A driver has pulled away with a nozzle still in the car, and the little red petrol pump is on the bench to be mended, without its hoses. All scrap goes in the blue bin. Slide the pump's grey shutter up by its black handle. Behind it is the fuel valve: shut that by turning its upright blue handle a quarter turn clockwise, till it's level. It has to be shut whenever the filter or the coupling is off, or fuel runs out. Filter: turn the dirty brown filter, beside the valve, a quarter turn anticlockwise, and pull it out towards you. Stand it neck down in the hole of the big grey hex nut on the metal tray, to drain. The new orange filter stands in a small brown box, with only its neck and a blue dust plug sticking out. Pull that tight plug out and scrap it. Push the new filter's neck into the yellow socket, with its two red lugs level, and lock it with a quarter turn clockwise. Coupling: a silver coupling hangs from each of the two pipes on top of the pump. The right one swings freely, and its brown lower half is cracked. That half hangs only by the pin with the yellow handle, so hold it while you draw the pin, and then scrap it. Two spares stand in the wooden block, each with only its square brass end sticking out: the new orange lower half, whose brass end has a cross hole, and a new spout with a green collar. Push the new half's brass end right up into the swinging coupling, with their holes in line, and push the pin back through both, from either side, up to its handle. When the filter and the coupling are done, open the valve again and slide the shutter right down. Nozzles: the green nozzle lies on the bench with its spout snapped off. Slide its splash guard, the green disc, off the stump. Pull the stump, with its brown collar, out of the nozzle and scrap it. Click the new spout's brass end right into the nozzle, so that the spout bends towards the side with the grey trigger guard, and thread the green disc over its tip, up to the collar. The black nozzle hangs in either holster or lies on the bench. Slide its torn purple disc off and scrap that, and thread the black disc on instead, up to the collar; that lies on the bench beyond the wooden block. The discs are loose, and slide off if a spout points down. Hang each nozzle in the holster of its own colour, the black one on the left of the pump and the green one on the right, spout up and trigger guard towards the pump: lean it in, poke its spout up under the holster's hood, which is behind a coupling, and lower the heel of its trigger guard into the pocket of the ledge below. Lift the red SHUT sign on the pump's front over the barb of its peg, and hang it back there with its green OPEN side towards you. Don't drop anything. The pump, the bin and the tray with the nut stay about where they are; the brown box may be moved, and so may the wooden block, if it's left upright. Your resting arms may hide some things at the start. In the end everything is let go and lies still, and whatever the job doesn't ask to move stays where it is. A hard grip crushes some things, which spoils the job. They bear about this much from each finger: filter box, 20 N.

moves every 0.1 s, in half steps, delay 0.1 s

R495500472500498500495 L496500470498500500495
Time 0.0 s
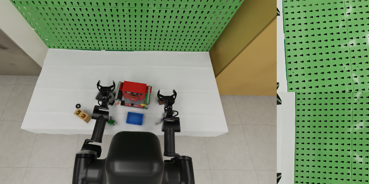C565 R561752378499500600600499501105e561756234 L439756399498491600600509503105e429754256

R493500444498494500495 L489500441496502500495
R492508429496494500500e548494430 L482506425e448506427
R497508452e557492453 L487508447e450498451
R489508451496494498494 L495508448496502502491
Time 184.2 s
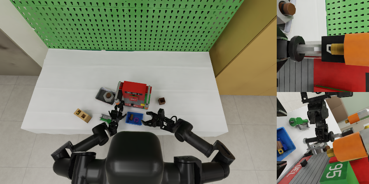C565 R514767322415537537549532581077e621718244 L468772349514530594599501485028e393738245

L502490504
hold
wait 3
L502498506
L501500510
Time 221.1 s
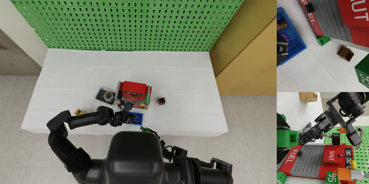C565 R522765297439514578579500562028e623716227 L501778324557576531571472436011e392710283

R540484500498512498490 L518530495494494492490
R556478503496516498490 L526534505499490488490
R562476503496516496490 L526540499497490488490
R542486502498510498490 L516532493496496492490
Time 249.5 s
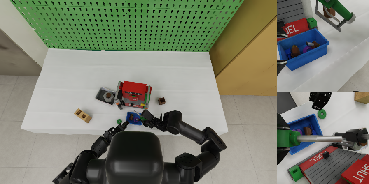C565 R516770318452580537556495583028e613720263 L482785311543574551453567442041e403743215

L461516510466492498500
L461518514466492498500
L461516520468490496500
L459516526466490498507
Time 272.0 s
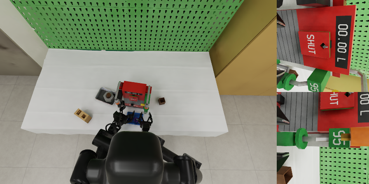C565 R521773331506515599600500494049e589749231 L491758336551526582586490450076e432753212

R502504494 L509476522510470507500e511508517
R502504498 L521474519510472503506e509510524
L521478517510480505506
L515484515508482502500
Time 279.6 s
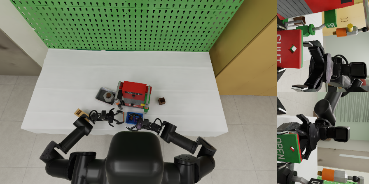C565 R483758312404512525525494597083e607733252 L480765317598521501500507400064e385729246

R498496500 L490504491502522500490
L496500500502512500490
L498500498502510500490
L494502492502514500490
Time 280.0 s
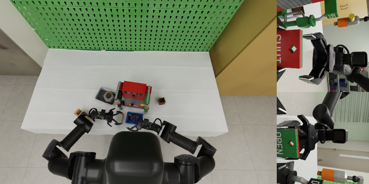C565 R483758312404512525525494597083e607733252 L478766315597521488486507401064e387731249

L492504492502516500490
L492504494500516502490
L496500498500512500490
hold
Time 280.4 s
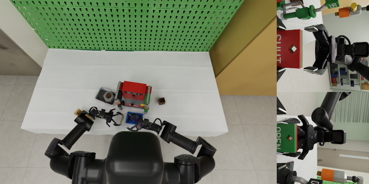C565 R483758312404512525524494597083e607733252 L477767313595522478477506403064e388732251

hold
hold
hold
R484502505
R474504507
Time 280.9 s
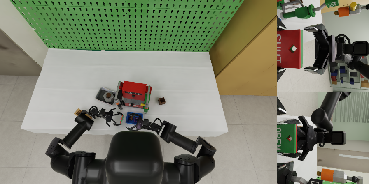C565 R482757312404511525524494597083e606734253 L477767314595522478476507403064e389732252

R474504509
R480506509
R484504507
R486506505
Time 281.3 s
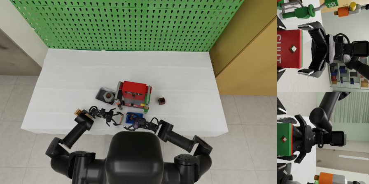C565 R477758313404511524524494597083e603736255 L477767314595522478476507403064e389732252

R488504505
R490504505
R488504507
R490506505
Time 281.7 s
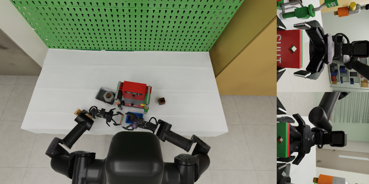C565 R474758314404511524524494597083e601737256 L477767314595522478476507403064e389732252

R496504504
R500504504
R502504502
R502504502
R502504502498502500460
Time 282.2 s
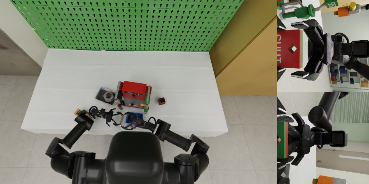C565 R473758314404511524524494597083e600738256 L477767314595522478476507403064e389732252

R502504502498502500460
R502504500500500500460
R500504498500500500460
R500504500498500500460
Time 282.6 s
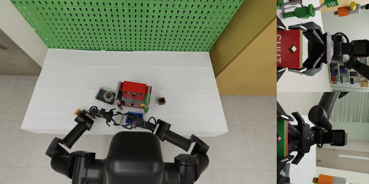C565 R473758314404511525524494597064e600738256 L477767314595522478476507403064e389732252

R500502500498500500460
hold
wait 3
L500500500500500500520
L500500500500500500520
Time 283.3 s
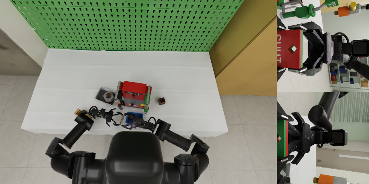C565 R473759314404511525524494597064e600738256 L477767314595522478476507403065e389732252

L500500500500500500517
R500496500 L500500500500500500506
hold
hold
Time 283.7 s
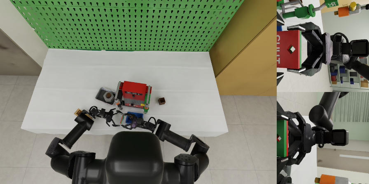C565 R473759314404511525525495597064e600738256 L477767314595522478476507403082e388731252

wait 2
L472494505500496500500
L443486511500494500500
L433490511500494504500
L446492507498482504500
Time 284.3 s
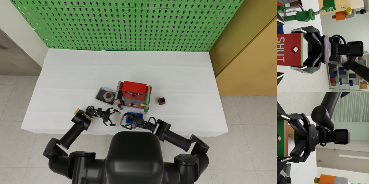C565 R473759314404511525524495597064e600738256 L469764316596521481479508402082e385727249

L454490502496468502500
R507492512500516500490 L458494490496466504500
R515486523498532500490 L461498484494468504500
R519486521496538502490 L463498484494468504500
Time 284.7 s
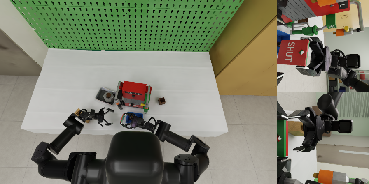C565 R475756318409511540539495592064e600738254 L460760318597521509508506401082e376713243

R519486521498538502490 L465500482494466504500
R517486523496536500490 L465498482494468504500
R517484523496536500490 L467500478492470504500
R515480523498538502490 L467502480492470504500
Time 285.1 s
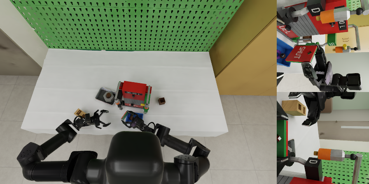C565 R479754323421512561561496579064e600740250 L454757318592521532532505405082e370697243

R515484523496538502490 L469504478492470504500
R515484521496536504490 L469506476490468503500
R517482523498536502490 L467502480490468503500
R517484523496538502490 L467498482492468504500
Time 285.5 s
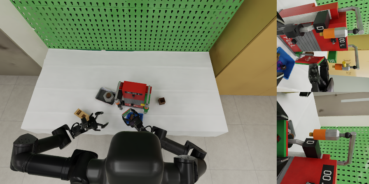C565 R484751329441513580580497559064e594745247 L447756316581524554555502417082e370680251

R515480523496538502490e445534477 L469494486494468502500
R515482523498538502490e437534477 L483498489496484502500
R517482523498538504490 L496502492
R517486523496538502490
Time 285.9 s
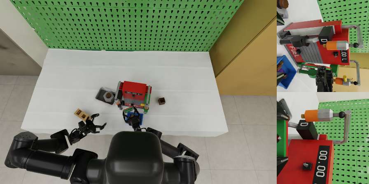C565 R488747334466513593594499534064e582750244 L443755315572526564566501425082e370674254

R517486525496538502490
R517486525496538502490
R517486525496538502490
R517484525498538502490
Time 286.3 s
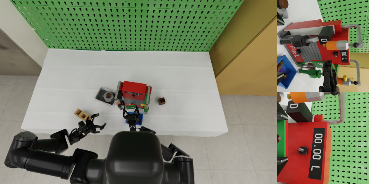C565 R492743339494515599600500506064e569754244 L443755315572526564566501425082e371674254

R517486523498538502490
R509494515498522502490e467498522
R503498516498508500490e495496528
R505498522
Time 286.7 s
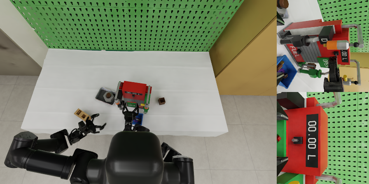C565 R494741343511516598599500489064e559755246 L443755315572526564566501425082e371674254

R505498520498504500490
R503498518
R503498516500504500490
R503500514
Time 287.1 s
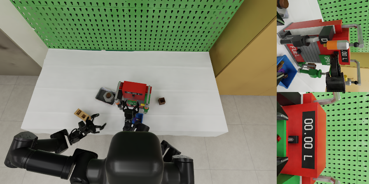C565 R495741347513517598599500487064e559754250 L443755315572526564566501425082e371674254

R503500514500504500490e503494522
R505498514e505494524
R502498508
hold
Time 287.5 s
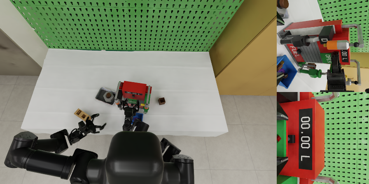C565 R495740349514516598599500486064e559754252 L443755315572526564566501425082e371674254

hold
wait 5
R502500506
R503498510500498502490
R503498510
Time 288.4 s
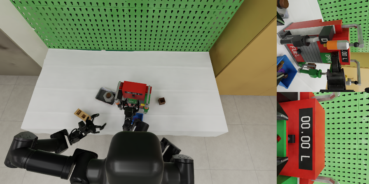C565 R496741350514517598599501486064e559753253 L443755315572526564566501425082e371674254

R503498510
R501498510
R501498510e507494518
R499498510e509494518
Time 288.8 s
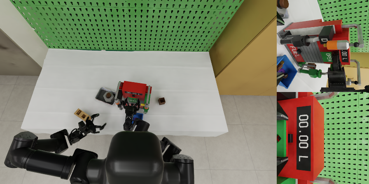C565 R496741351514517598599501486064e559753254 L443755315572526564566501425082e371674254

R501498510
R502500508
R502500508
R501498510
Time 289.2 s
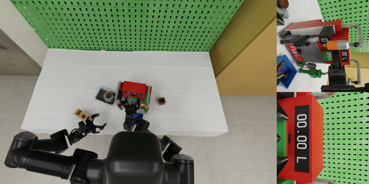C565 R496741353514517598599501486064e560752256 L443755315572526564566501425082e371674254

R501498510
R500498508
R500498504e505496510
Re506496508
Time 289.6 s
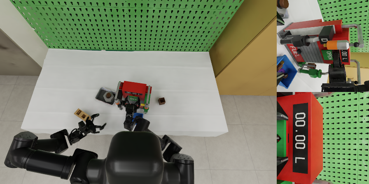C565 R496740354514517598599501486064e560752257 L443755315572526564566501425082e371674254

hold
hold
hold
R500508500
R500516500
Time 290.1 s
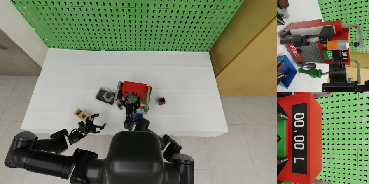C565 R497741355514517598599501486064e561752258 L443755315572526564566501425082e371674254

R500512498
R500506498
hold
hold
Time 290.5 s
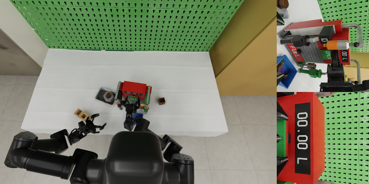C565 R497742355514517598599501486064e561752257 L443755315572526564566501425082e371674254

R500502500500500500518
R500502500500500500518
R498502500500500500515
R498502498500500500505
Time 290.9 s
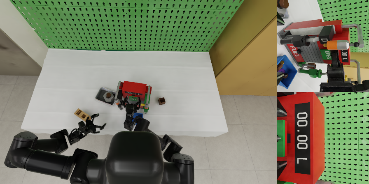C565 R497742355514517598599501486080e561752257 L443755315572526564566501425082e371674254

R500500498
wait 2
R495496472
R493490442
R493494448
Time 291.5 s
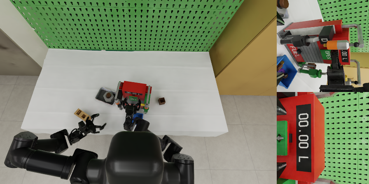C565 R496741349514517598599501486081e562752255 L443755315572526564566501425082e371674254

R503504448498494500500
R513510437498492498500
R510510456
R516516461498494500500e527506451
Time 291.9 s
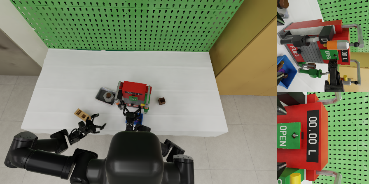C565 R497742338509517598600501491081e569754247 L443755315572526564566501425082e371674254

R529520449498490500500e547502436
R533530444494488500500
R538532454494486500500
R544536460496482498500
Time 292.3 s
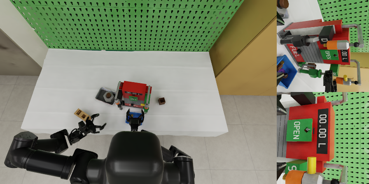C565 R503746329501519598600501499081e578752239 L443755315572526564566501425082e371674254

R542534468496484498500
R545536476494484498500e578464462
R549538481496480498500e582456464
R551538483496482498500
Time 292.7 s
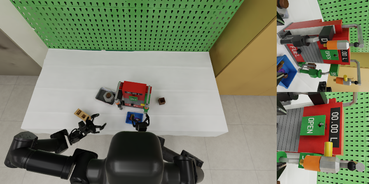C565 R511753324487522597599500513081e594746233 L443755315572526564566501425082e371674254

R533524488496492498500
R526518491496494498500
R522518491498490500500
R526518491498490500500
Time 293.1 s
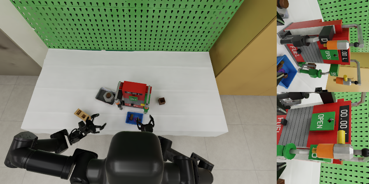C565 R517758322480524595598500521081e604739229 L443755315572526564566501425082e371674254

R522518493498492500500
R518514495
R514512495498496498500
R512510497
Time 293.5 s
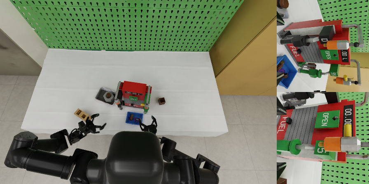C565 R520761320476525594597500525081e610734228 L443755315572526564566501425082e371674254

R514508497498496500500
R512510497498494500500
R512510499
R508506498
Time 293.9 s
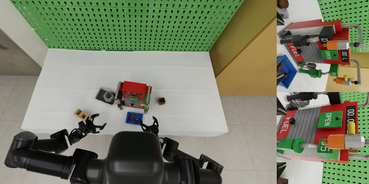C565 R523762320473525593596500528081e612731228 L443755315572526564566501425082e371674254

hold
hold
hold
hold
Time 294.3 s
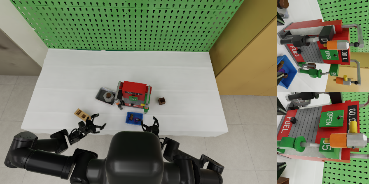C565 R523763320473526593596500528081e613731228 L443755315572526564566501425082e371674254

hold
hold
hold
hold
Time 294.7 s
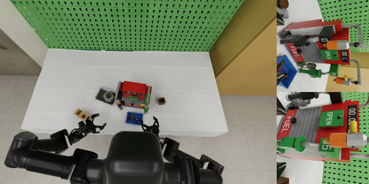C565 R523763320473526593596500528081e613731228 L443755315572526564566501425082e371674254

hold
hold
hold
hold
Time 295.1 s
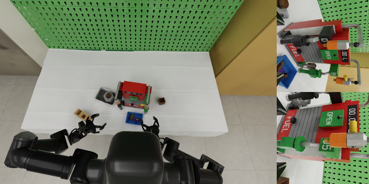C565 R523763320473526593596500528081e613731228 L443755315572526564566501425082e371674254

hold
hold
hold
hold
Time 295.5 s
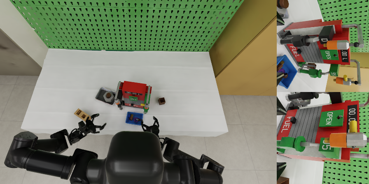C565 R523763320473526593596500528081e613731228 L443755315572526564566501425082e371674254

done
